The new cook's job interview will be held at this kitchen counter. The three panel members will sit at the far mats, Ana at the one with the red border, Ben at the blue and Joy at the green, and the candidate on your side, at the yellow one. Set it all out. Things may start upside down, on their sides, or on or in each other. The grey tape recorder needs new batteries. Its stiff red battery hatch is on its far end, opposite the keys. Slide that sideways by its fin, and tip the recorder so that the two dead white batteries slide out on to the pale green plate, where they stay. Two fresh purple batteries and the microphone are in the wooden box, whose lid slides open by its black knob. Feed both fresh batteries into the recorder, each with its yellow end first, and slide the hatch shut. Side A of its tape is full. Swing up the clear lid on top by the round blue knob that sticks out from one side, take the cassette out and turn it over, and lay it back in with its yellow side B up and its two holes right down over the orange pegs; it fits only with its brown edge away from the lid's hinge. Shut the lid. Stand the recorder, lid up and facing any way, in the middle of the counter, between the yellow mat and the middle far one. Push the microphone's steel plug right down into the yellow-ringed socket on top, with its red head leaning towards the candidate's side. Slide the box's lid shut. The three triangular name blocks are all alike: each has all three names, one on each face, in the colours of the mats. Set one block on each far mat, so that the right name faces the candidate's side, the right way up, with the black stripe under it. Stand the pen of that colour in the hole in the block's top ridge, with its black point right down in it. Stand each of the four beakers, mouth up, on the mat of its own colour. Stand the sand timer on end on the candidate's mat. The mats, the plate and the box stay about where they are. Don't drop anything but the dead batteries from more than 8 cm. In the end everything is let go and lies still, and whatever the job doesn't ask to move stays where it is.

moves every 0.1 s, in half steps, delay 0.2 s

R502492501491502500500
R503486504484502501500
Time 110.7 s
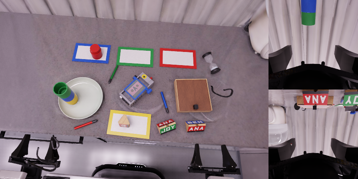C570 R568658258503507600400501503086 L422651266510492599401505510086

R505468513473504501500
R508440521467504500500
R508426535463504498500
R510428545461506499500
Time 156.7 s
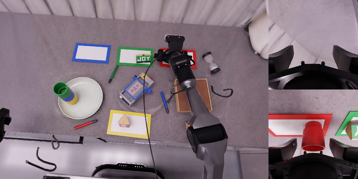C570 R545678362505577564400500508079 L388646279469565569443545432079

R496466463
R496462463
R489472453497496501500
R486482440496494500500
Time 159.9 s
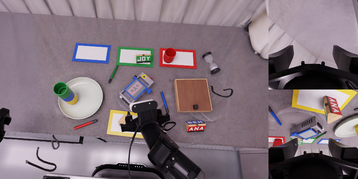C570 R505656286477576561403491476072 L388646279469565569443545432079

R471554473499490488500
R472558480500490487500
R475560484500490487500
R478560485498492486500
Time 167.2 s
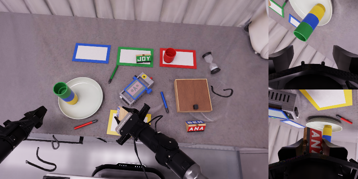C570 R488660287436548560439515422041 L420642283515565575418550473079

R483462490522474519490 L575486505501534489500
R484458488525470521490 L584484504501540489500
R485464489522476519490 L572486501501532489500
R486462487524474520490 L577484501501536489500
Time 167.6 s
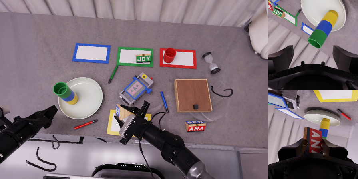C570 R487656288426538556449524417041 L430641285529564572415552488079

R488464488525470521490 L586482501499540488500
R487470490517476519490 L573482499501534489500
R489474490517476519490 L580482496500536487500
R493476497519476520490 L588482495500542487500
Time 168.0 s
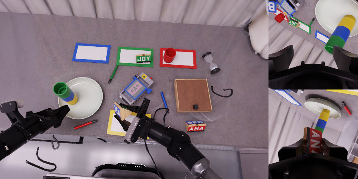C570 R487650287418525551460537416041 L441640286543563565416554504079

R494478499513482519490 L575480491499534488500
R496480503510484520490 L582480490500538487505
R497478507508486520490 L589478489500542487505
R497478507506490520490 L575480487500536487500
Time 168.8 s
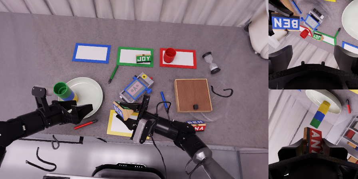C570 R488648287409515540473550418041 L461639289565560547425557533084

R495482506493498519490 L568478477498534486500
R494480504493500519490 L567476476498534486500
R494480504493500519490 L554476475496528485500
R494482504493500519490 L546476473496524485500
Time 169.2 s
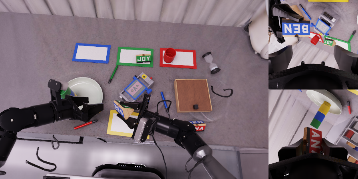C570 R488648288409515539473551418041 L470639291573559536431558544084

R494482504494500517490 L542476471496524485500
R496486503496500514490 L542476471496522485500
R497490501498500508490 L541474471495522487500
R498494499 L535472468495520487500
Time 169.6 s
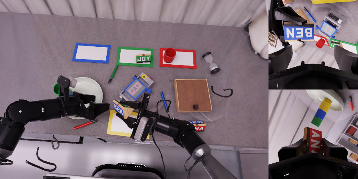C570 R488647289408511539471548417041 L474640292576558530436559549084

L533474467495518487500
L532476469493518486500
L531476468493516486500
L526470468495514487500
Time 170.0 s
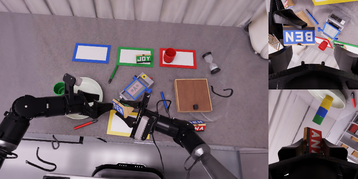C570 R488646289408509539469546417041 L477642293577558526438559552084

L523466465496514485500
L522464464496512485500
L520464463496512485500
L520466463495512487500
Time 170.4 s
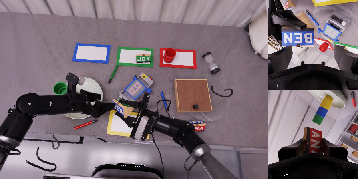C570 R488646289408509539469546417041 L478643293578558524439560552084

L515470467496510489500
L509476476499508493500
L505484485500504496500
L503492495
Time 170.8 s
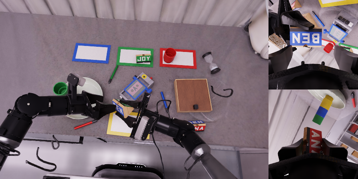C570 R488646289408508539469546417041 L480640290581555520444563553084

hold
hold
hold
hold
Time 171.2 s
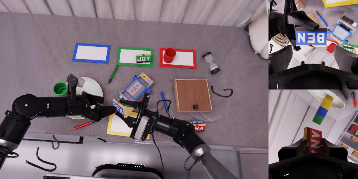C570 R488646289408508539469546417041 L480638289582554519445564554084

L509504504500498500500
L520508509503496499500
L528514511
L528520516
L519522516
L517524515
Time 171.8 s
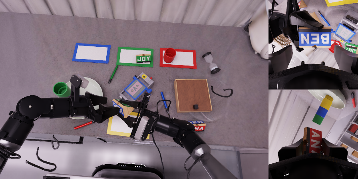C570 R488646289408508539469546417041 L484638288583553519447564556084

L516524514
L516524512
L512522512
L511524510497496501500
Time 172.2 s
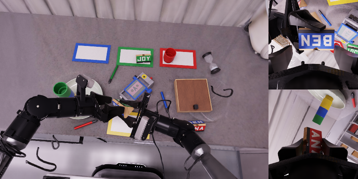C570 R488646289408509539469546417041 L487639289583552520447564556084

L514526509
L515528505495500502500
R497498496 L514528502495500502500
R496496494 L511524501
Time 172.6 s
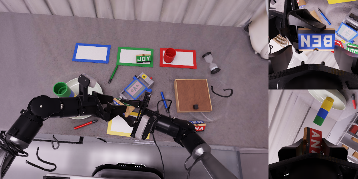C570 R488647290409509540468546417041 L488640290583552521446564555084

R494492493 L512520499
R494492493 L510520498
R494492493 L510520498
R494494493 L510520498
R494494493 L508520497
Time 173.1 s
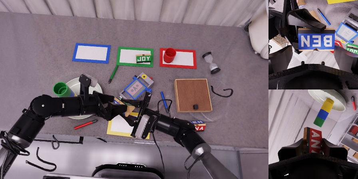C570 R489647290409510541468546417041 L489641291583552521446564555084

R494492493 L506516496
R493488492 L506514496
R494488493 L507512494496502503460
R494490493 L506514496496502503460
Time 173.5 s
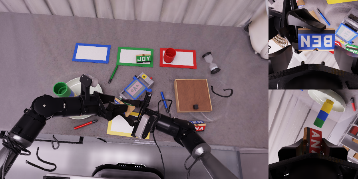C570 R489648291410511541468546417041 L489642291582552522445564554084

R494490493 L509512491496504500460
R494486490 L503512495496502503460
R495482491503496504490 L498516499498502504461
R495480491505496504490 L493518506497500505477
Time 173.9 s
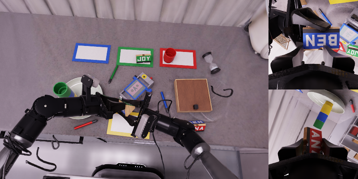C570 R489650291410512542468545417041 L491641290583551520447565554032

R495474491506496505490 L489524515499496506500
R497474492507496503490 L487526518498494508500
R496476494507498503490 L487526518498494508500
R498478495507498503490 L487528518498494508500
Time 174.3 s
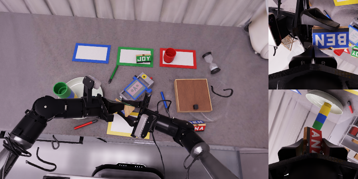C570 R489651291410513541468543416041 L492639288585550517450566556000

R498478495507498503490 L486528520498494508500
R496480494507498503490 L486528520498494508500
R496478494507498503490 L486528520498494508500
R496480494507498503490 L486528520498494508500
R498480495507498503490 L486528520498494508500
R498480495507498503490 L486528520498494508500
R496480494507498503490 L486528520498494508500
R496480494507498503490 L486528520498494508500
R498480495507498503490 L486530520498494508500
R498480495507498503490 L486530520498494508500
R498480495505498503490 L486530520498494508500
R498480495505498503490 L486530520498494508500
R498480495507498503490 L486528520498494508500
R498482495505498503490 L486530520498492508500
R498482495505498503490 L486530520498492508500
R498482495505498503490 L486530520498492508500
R497484496505498503490 L485532522498492508500
R497488496 L485534522498492508500
R497490496 L485536522498492508500
R496490498 L485536522498492510500
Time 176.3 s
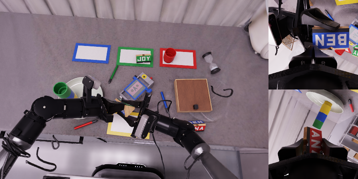C570 R489649290410512541468544416041 L492638288585549517450566556000

R496492498 L486536524498492510500
R496492498 L486538524498492510500
R496492498 L486538524498492510500
R498492499 L486538524498492510500
R498492499 L486538524498492510500
R496492498 L486538524498492510500
R496492498 L486538524498492510500
R496492498 L486538524498492510500
R498492499 L484538524498492510500
R498492499 L500500500500500500500
R496492498
R498494499 L498506504
L498514508
R498506504 L498518510
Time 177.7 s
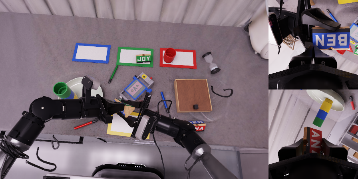C570 R489647290409510540468545417041 L492636287586548517452566557000

R498508504 L498520510
R497508505 L498520510
R497508505 L488514503
R497508505 L479510499496500505500
R497510505 L468516502495498506500
R500514509 L461524512496496509500
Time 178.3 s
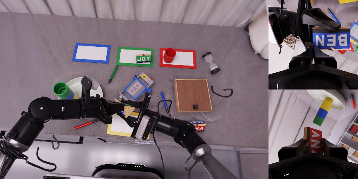C570 R488646289409509540468546417041 L492635286586548517452566558000

R506520512495504496490 L469526514498494510500
R508524515494506495490 L471528515498494510500
R510524516492506494490 L472528513496494509500
R508524515492506494490 L471528515496494509500
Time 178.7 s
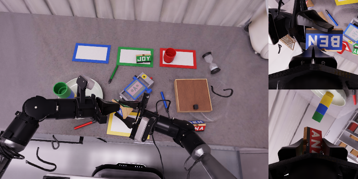C570 R487644288407506537470548417041 L488636286585549517451566557000

R510524516492508494490 L474524512496496509500
R511524514492508494490 L477520511497496507540
R509524513494506495490 L477516511497494505540
R508522511494506495490 L476514513497494505540
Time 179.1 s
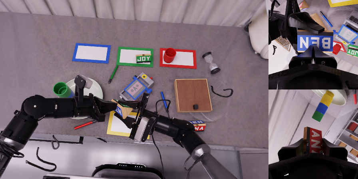C570 R487644288407506537470548417041 L486639288583552518448565556006

R508520511494506495490 L477508511498494504540
R506518510495504497490 L480504508499496502540
R507516508495504497490 L484498506500496500525
R504516506495504496490 L487494505500496500508
